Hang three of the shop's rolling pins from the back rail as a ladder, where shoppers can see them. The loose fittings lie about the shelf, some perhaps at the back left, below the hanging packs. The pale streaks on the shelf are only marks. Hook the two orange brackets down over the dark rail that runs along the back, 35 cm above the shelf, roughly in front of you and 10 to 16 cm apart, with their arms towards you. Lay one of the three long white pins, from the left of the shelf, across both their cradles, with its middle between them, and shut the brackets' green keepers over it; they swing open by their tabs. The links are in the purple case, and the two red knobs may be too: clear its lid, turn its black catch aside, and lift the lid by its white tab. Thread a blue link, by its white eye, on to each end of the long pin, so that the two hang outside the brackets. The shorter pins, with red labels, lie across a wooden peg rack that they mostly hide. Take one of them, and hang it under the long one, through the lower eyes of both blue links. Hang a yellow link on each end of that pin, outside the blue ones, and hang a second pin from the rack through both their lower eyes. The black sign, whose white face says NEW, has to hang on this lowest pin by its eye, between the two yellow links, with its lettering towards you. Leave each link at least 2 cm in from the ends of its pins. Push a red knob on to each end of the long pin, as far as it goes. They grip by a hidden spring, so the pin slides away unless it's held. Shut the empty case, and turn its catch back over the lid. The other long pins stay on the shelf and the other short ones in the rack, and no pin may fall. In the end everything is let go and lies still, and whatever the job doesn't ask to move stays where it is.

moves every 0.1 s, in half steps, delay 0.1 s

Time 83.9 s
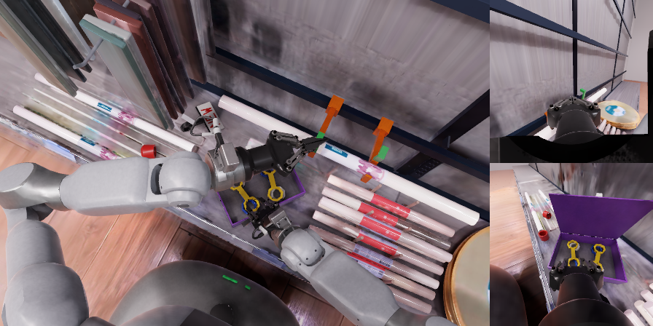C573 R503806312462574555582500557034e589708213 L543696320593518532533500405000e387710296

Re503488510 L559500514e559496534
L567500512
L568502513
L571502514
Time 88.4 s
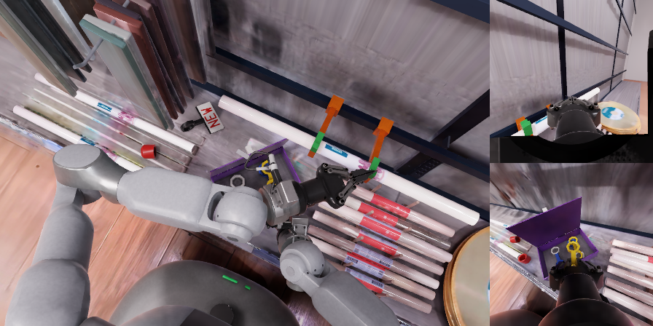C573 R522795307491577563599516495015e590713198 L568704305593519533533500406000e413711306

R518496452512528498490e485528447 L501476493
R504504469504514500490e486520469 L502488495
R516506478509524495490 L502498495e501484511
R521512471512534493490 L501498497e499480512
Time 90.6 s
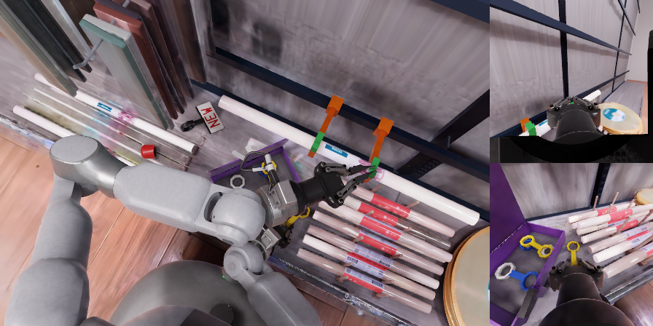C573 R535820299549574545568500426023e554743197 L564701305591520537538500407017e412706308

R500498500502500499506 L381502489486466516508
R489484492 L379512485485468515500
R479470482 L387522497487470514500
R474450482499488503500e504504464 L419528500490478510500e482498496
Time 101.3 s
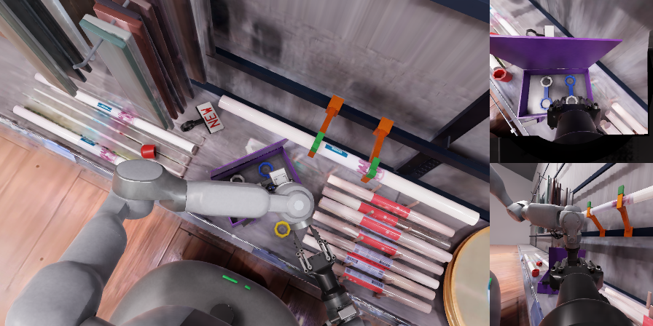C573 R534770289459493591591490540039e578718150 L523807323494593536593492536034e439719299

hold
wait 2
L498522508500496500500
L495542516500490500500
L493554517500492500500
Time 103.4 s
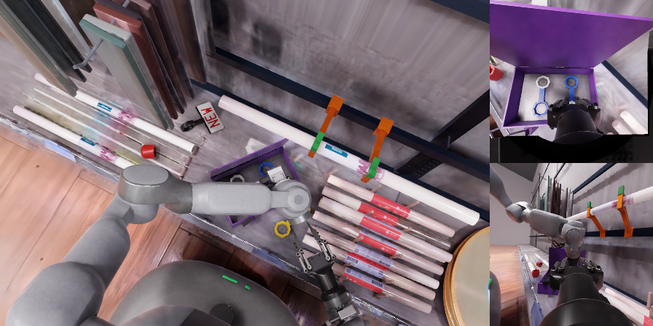C573 R534770289459493591591490540039e578718150 L522817328492593536591492540016e441720297

L506434499
L506430499
L509438491507500501490
L512450480511500503490e524468519
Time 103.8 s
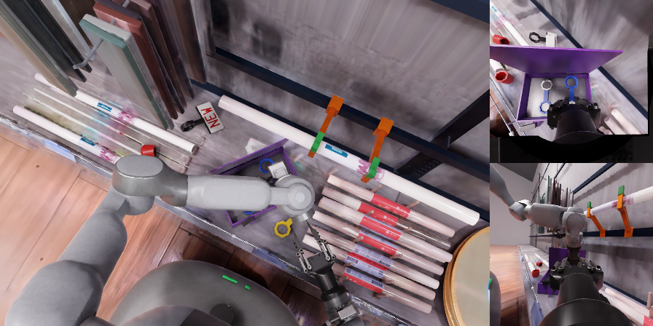C573 R534770289459493591591490540039e578718150 L522804327492593537591492541016e439716301

L516454462504504498490e515470519
L516446462499504494490
L507462476495500491490
L506480486493502490490
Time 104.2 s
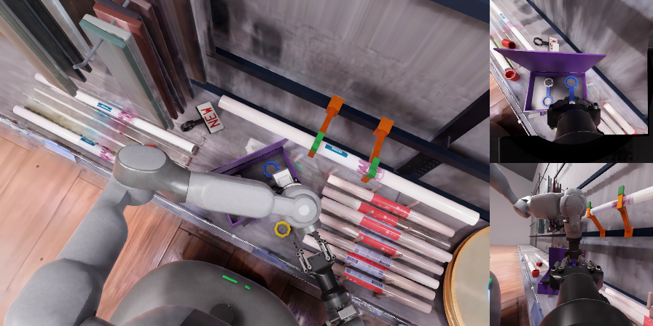C573 R534770289459493591591490540039e578718150 L525794321494592539591489540016e440711305

L499484485482500483490
L501476477472498474490
L499458473460492460490e393504503
L497448465449488450490e370516485
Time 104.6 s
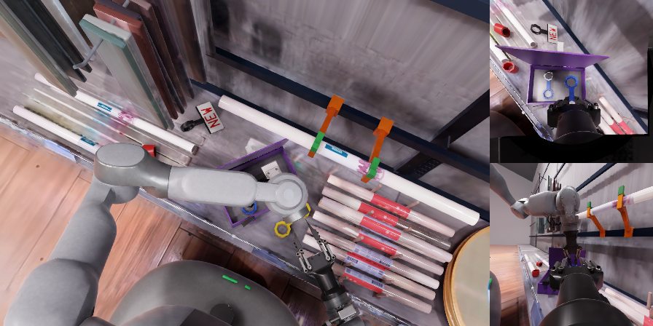C573 R534770289459493591591490540039e578718150 L525790316508597522588482543016e428712305

L490440476449482448490
L490442476449478446490
L488442477453472446490e386562405
L488442482457466446490e416596359
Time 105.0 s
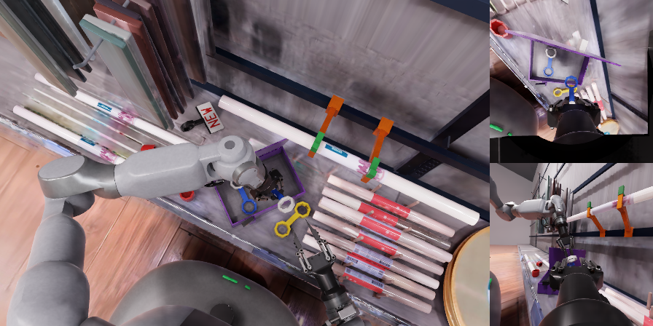C573 R534770289459493591591490540039e578718150 L524779309545589490572471563016e403718296

L497450470467470452490
L505456475476472459490
L511466478487482471490e502560388
L509480486495486482490e511542419
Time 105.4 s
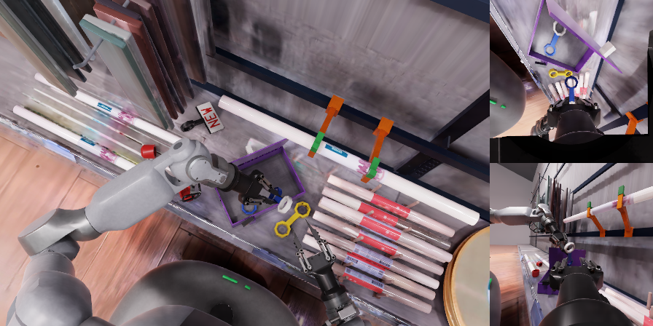C573 R534770289459493591591490540039e578718150 L523770304573567484547468582016e391734270

L519476481500488484490
L527476470503486480490
L529480464507488483490e523534402
L527484465509490486490e536534397
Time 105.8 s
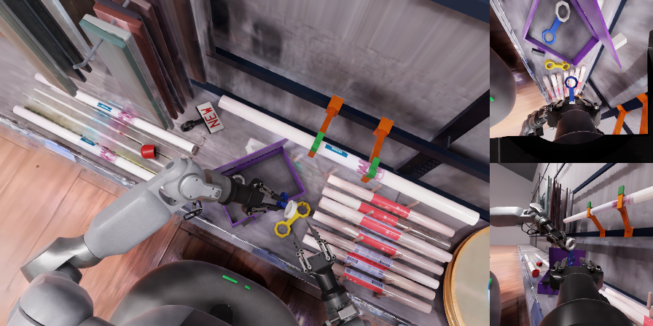C573 R534770289459493591591490540039e578718150 L527767299581558492535462586016e392740255

L518484479503494489490
L503492496
L499494507
L501496502
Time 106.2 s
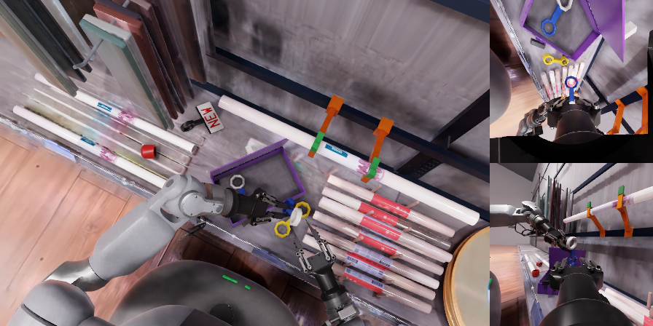C573 R534770289459493591591490540039e578719150 L530765295584553496530458586016e396744243

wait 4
R490498512499506503500
R481494524500512504500
R473490539503508505500 Le524510481
R475490552e459544513 Le528512476
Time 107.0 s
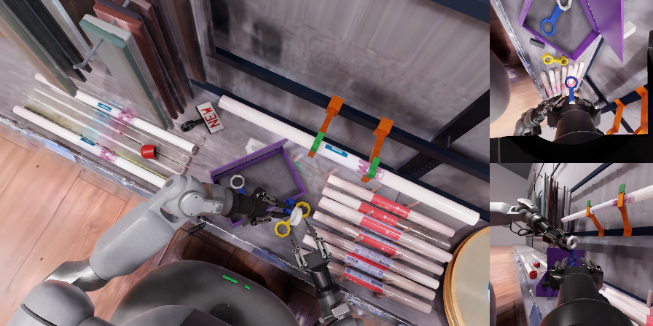C573 R531770292463493593593492536039e576721150 L530765296585553497530458586016e396744243

R485492544e463538511
R495492532
R500500516500502500461
R501500506500502500461 Le515506490
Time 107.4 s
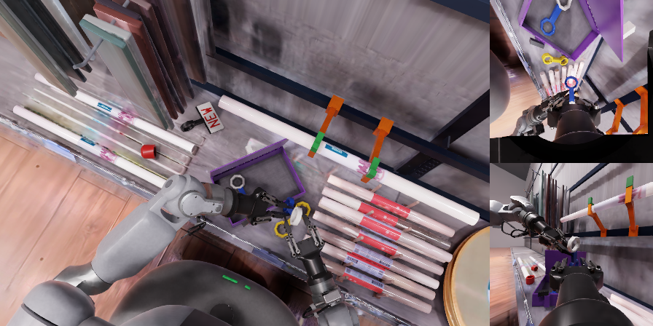C573 R528768299464492593593493535027e570727153 L530765296585553497530458586016e399745240

R501500502499500498473 Le515506490
R501500502500500500482
R500500500500500500482
R502500499500500500482
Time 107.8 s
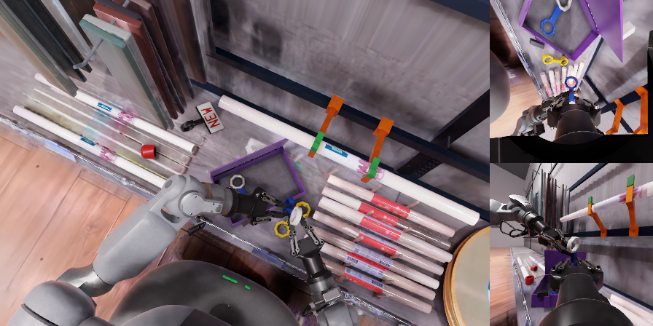C573 R528768300465492593593493535018e570727153 L530765296585553497530458586016e400745239

hold
hold
L500500500498500501521
L500500500498500501521
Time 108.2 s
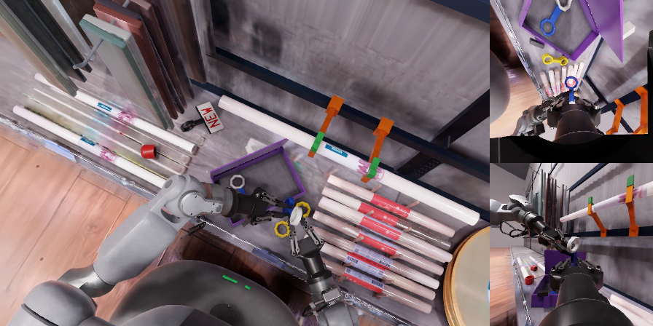C573 R528768300465492593593493535018e570727153 L530765296585553497530458586017e400745239

L500500500500500500518
L498502501501500502505
hold
hold
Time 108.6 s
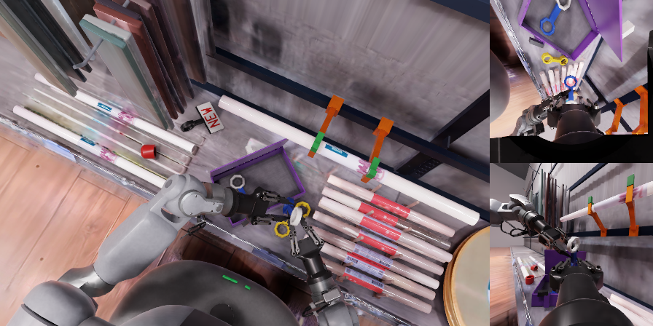C573 R528769299464492593593493535018e570727153 L530764296585553497530458586035e400745239

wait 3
L482492500
L464480501
R513502486501500497490 L447470508499500503500
R525506471500498496490e496490475 L442466510500502504500e486496491
